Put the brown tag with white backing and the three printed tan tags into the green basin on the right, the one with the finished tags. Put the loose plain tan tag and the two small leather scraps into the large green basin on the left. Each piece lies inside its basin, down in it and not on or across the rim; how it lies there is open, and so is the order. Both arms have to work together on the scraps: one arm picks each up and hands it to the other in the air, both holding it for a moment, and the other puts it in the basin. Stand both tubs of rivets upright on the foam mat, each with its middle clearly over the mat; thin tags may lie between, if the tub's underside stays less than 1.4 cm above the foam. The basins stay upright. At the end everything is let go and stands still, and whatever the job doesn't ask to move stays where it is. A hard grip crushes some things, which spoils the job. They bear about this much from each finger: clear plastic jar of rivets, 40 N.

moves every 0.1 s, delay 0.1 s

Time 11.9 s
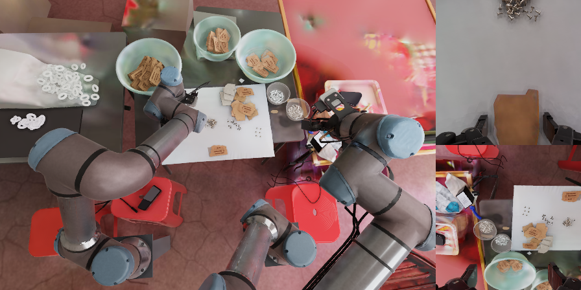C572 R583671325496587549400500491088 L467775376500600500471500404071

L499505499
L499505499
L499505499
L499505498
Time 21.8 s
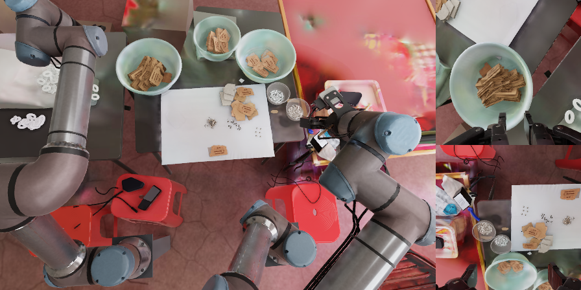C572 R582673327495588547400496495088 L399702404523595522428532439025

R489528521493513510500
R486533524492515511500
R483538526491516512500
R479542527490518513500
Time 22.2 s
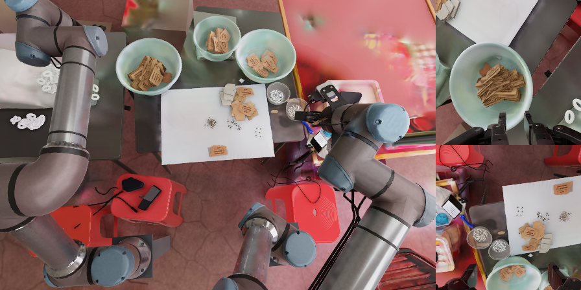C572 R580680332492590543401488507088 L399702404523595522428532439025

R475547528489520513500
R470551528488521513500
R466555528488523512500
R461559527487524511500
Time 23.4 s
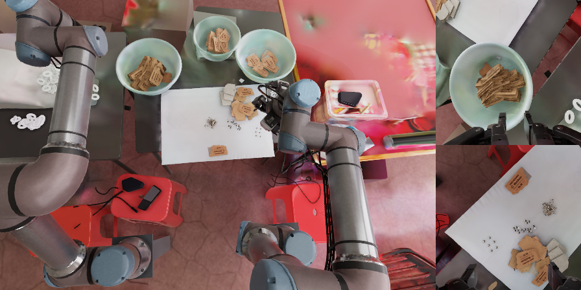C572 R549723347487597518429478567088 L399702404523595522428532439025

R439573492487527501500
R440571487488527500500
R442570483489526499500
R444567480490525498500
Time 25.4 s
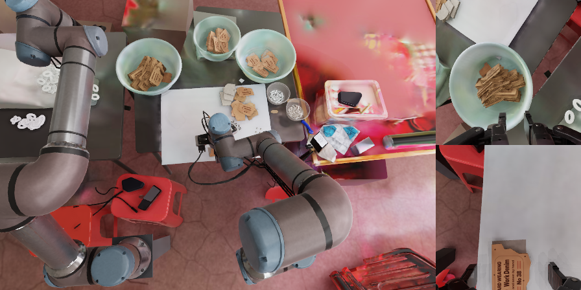C572 R509772330500600500485500599088 L399702404523595522428532439025

hold
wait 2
R501501500500500500479
R501502500500500500479
R501503500500500500479
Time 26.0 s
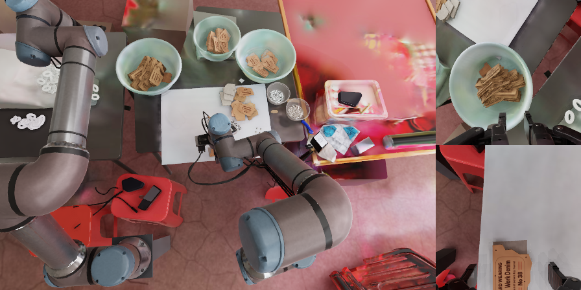C572 R509773329500600500485500599088 L399702404523595522428532439025

R500503500
R500504501500500500487
R500504501
R500504500
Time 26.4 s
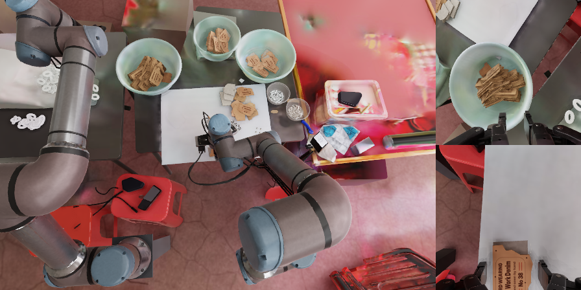C572 R509774329500600500485500599067 L399702404523595522428532439025

R500504500
R500504500
R500503500
R500503500
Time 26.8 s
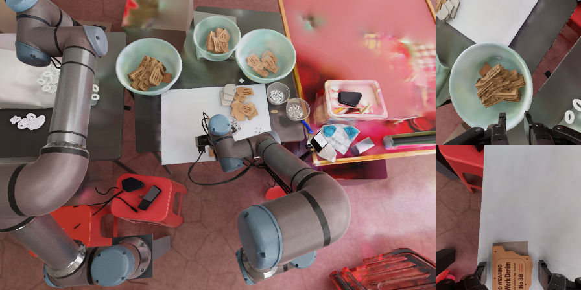C572 R509774329500600500485500599067 L399702404523595522428532439025

R500500500
hold
hold
hold
R500500500500500500476
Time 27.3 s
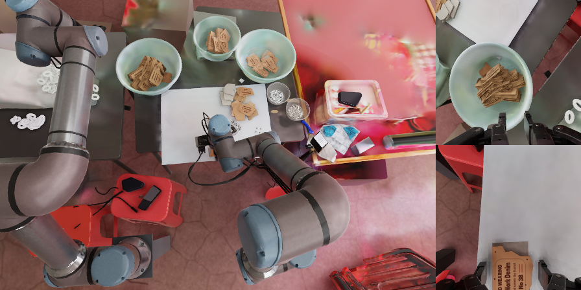C572 R509775329500600500485500599067 L399702404523595522428532439025

R500501500500500500476
R500501500500500500476
hold
R500502500500500500484
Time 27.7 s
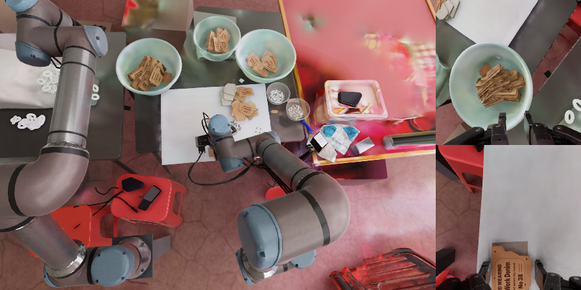C572 R509775330500600500485500599051 L399702404523595522428532439025

R500502499500500500491
R501487501500500500491
R502471502500500500491
R511455514500498499490
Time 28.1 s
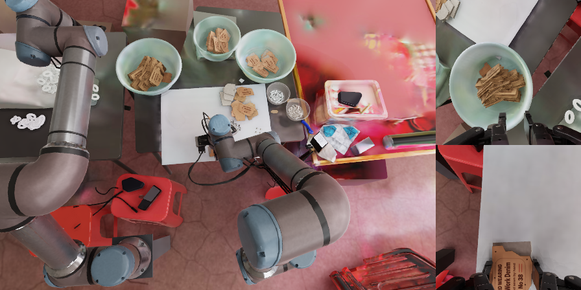C572 R509774329500600499485500599051 L399702404523595522428532439025

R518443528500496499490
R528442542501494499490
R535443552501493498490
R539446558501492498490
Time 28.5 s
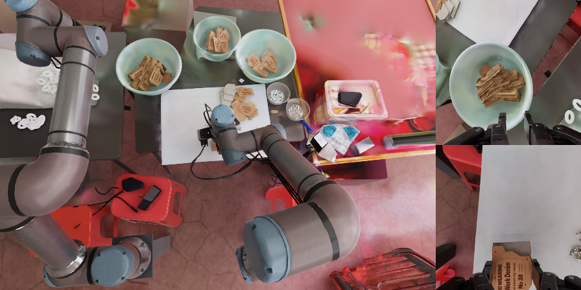C572 R514761336500600500482500598051 L399702404523595522428532439025

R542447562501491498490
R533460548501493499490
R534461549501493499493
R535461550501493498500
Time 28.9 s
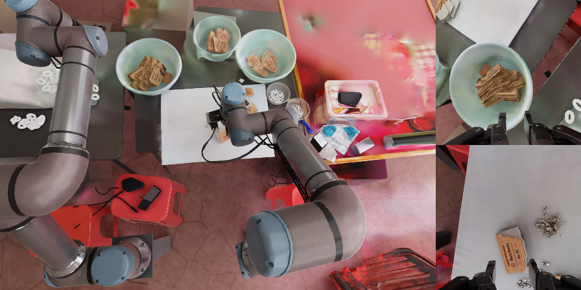C572 R523749349502600501475500597041 L399702404523595522428532439025

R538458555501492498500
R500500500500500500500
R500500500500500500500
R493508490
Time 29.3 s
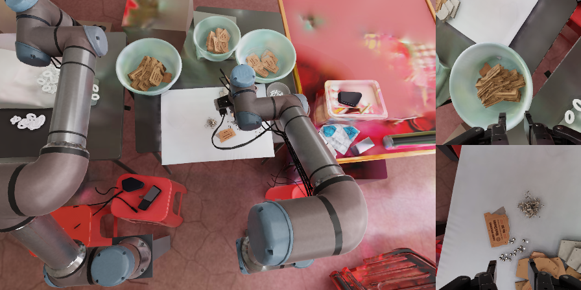C572 R528743357503600501472500596042 L399702404523595522428532439025

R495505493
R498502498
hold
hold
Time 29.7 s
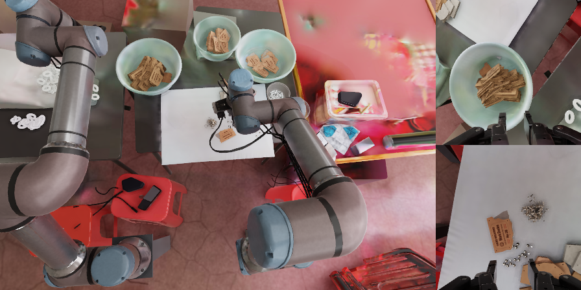C572 R527745355502600501472500596042 L399702404523595522428532439025

hold
R498505499500499500524
R497511497500497500524
R495516495500496500524
R494521494500495501524
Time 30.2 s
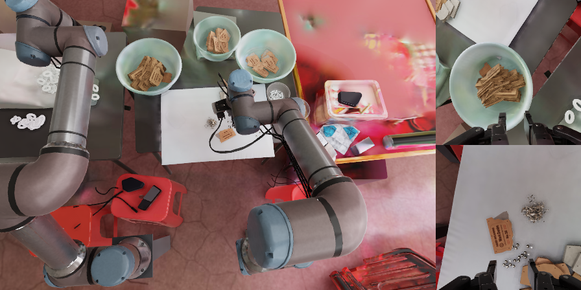C572 R526746355502600501471500596051 L399702404523595522428532439025

R494521494500495501515
R494522494499495501500
R494522494499495501500
R494523493499494500500
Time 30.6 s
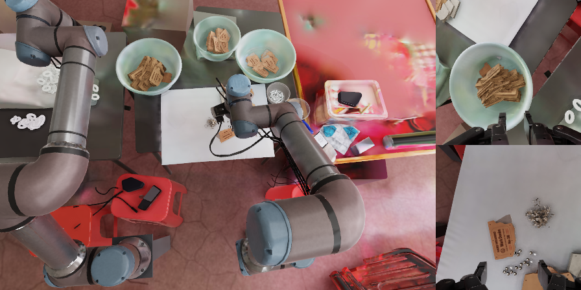C572 R525751354501600501467500595067 L399702404523595522428532439025

R493523493499494500500
R493524493500494500500
R493524493500494500500
R495521494500495501500
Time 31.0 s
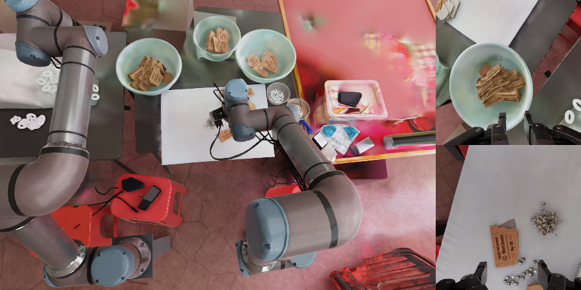C572 R523756352501600501463500593066 L399702404523595522428532439025

R495520494500495501500
R495519494499496501500
R495518495499496500500
R495518495499496500500
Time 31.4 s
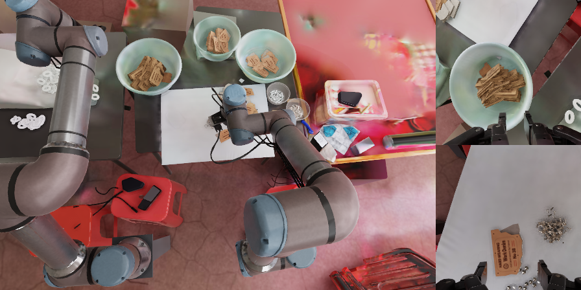C572 R522761351500600501459500591066 L399702404523595522428532439025

R495517495500496500500
R496516496500496500500
R496514496500496500500
R497513496500497500500
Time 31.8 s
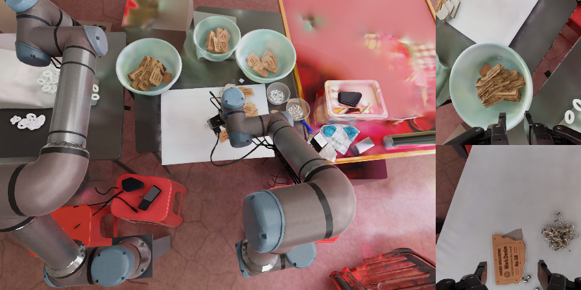C572 R521765349500600501457500590066 L399702404523595522428532439025

R497511497499497500500
R497510497
R497510497
R498508498500498500500
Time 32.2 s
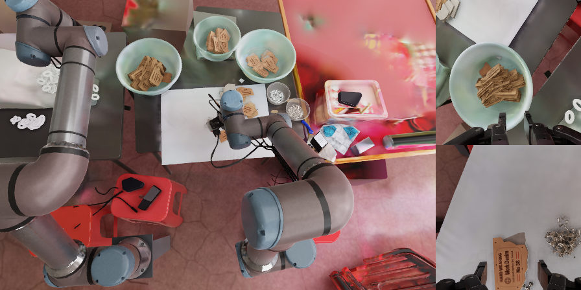C572 R520767349500600500455500589066 L399702404523595522428532439025

R498508498
R498507498
R498507498500498501500
R499506498
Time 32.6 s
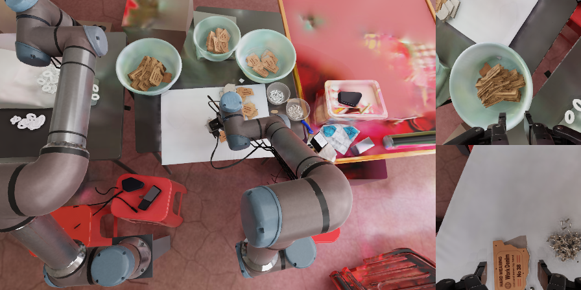C572 R519769348500600500454500589066 L399702404523595522428532439025

R499506498
R499505499
R499505499
R500505499499499500500
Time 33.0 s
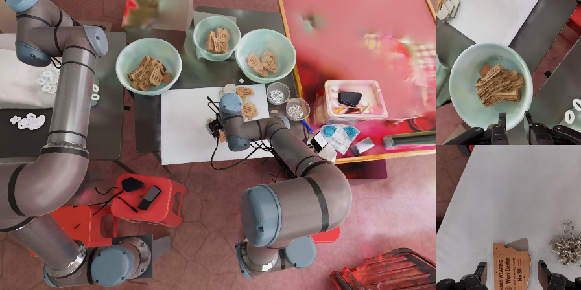C572 R519770348500600500453499588066 L399702404523595522428532439025

R500505499
R499505499
R499505499500498500500
R499505499
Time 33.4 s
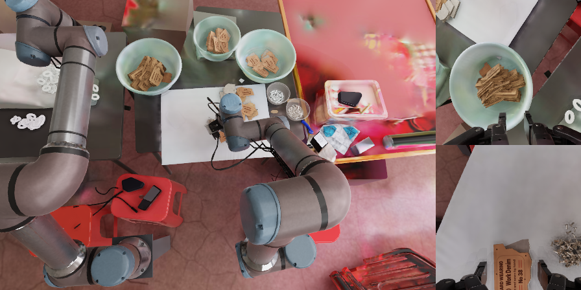C572 R519771348500600500452500588066 L399702404523595522428532439025

R499504499
R499505498
R499504499
R499503499
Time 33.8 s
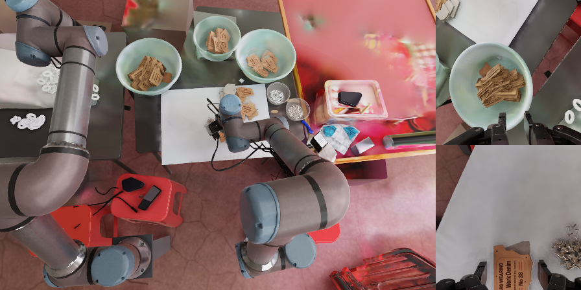C572 R518772347499600500451499587066 L399702404523595522428532439025

R500502499
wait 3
R500502500
R500502500
R500503500
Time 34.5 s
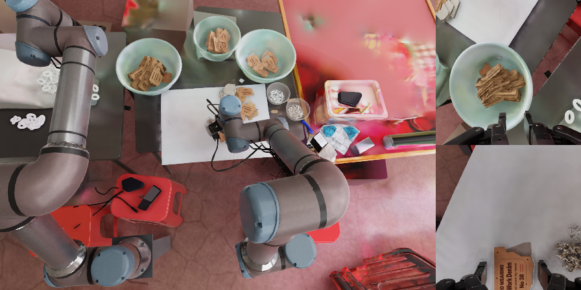C572 R518772347500600500451500587066 L399702404523595522428532439025

R500503500
R500504500
R500504500
R500504500
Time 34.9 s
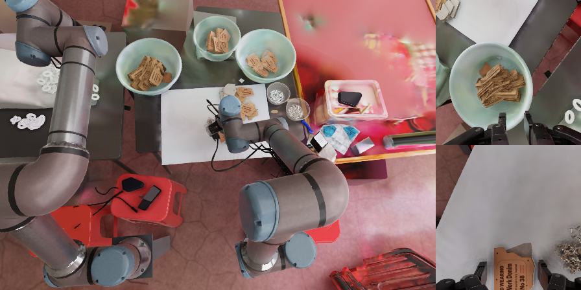C572 R518773347500600500451500587066 L399702404523595522428532439025

R500503500
R500503500
R500502500
R500503500
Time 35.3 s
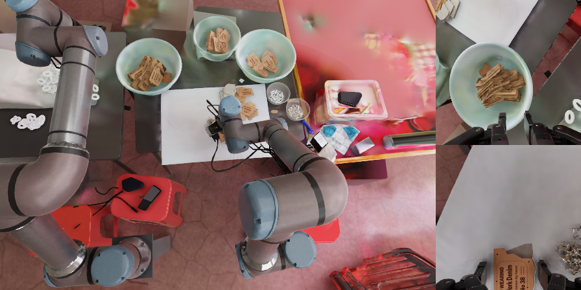C572 R518774347500600500451500587066 L399702404523595522428532439025

R500500500
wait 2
R500497499
R500496499
R500496499
R500496499
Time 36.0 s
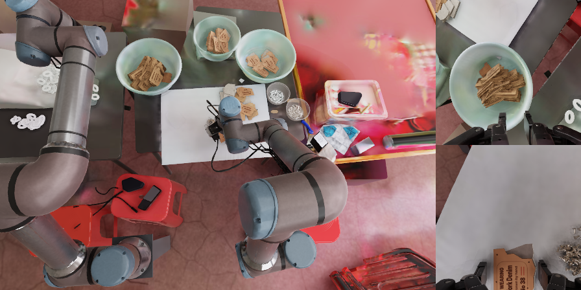C572 R518774347500600500451500587066 L399702404523595522428532439025

R500497500
R500497500
R500498500
R500498500
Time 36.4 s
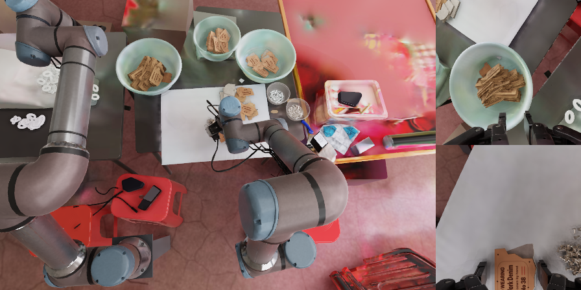C572 R518774347500600500451500587066 L399702404523595522428532439025

hold
hold
hold
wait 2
R500501501500500500476
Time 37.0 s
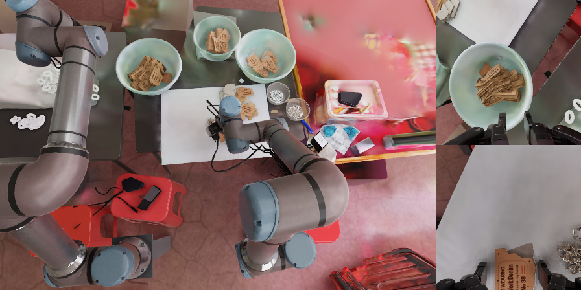C572 R518773347500600500451500587066 L399702404523595522428532439025

R500502501500500500476
R500502501500500500476
R500502501
R500502500500500500485
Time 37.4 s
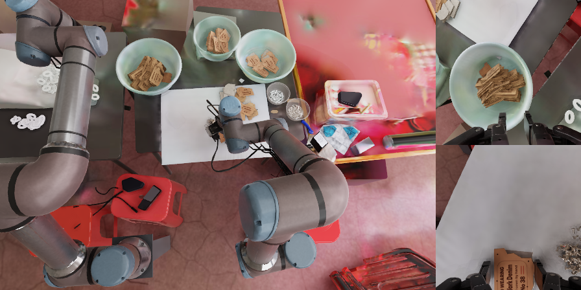C572 R518774347500600500451500587051 L399702404523595522428532439025

R500502500500500500491
R502484502500500500491
R503466503500500500491
R513451517500499499490
R522440531501498499490
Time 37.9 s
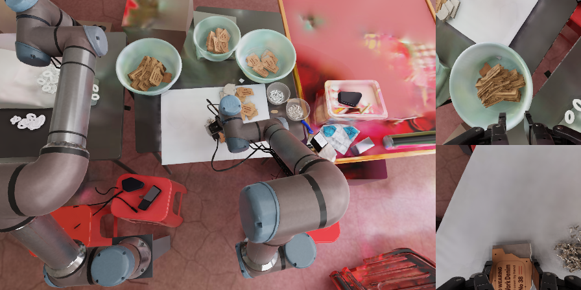C572 R519769348500600500451500587051 L399702404523595522428532439025

R533439545501497498490
R540440555501496498490
R533455545501497498490
R536456548501497498490
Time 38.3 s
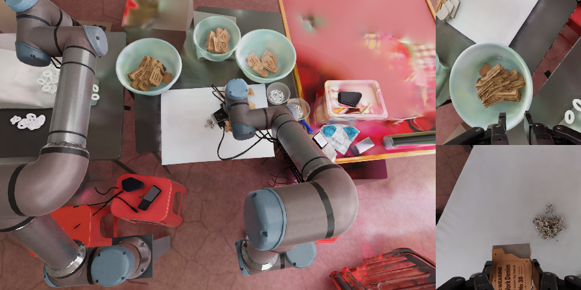C572 R526755359501600501449500586051 L399702404523595522428532439025

R538457551501497498490
R542454557501496498490
R546451562501496498490
R536462548501497498490
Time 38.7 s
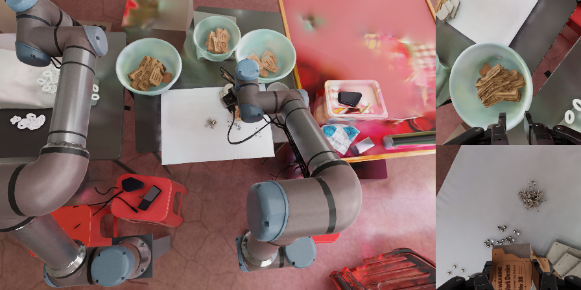C572 R535745371502600502446500584051 L399702404523595522428532439025

R536462547501497498490
R535462547501497498490
R530468541501497499490
R526473534
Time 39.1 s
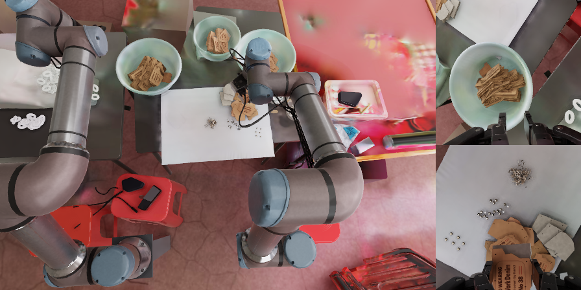C572 R543736383504600503444499583051 L399702404523595522428532439025

R518482523
R511489513
R506494507
R503498503
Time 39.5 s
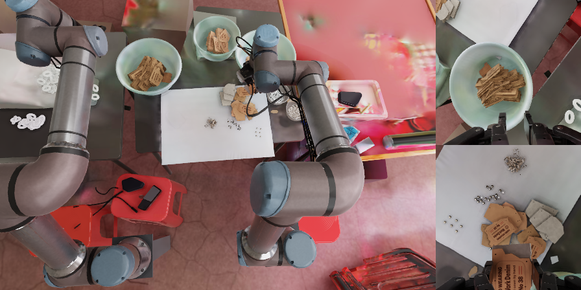C572 R547731388504600504443499582051 L399702404523595522428532439025

R502499501
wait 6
R500502506
R503505521500499499490
R507511544501498499490
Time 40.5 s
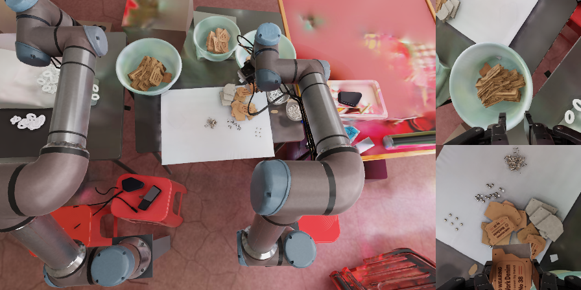C572 R548731389504600504443499582051 L399702404523595522428532439025

R513520569501497498490
R519532592502496497490
R524545609502495497490
R529558619502494497490
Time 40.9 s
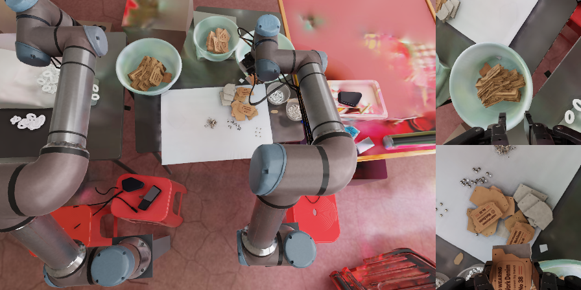C572 R551736407506600505441499581051 L399702404523595522428532439025

R523549593502495497490
R525558591502495497490
R527565586502495497490
R529572584502495497490
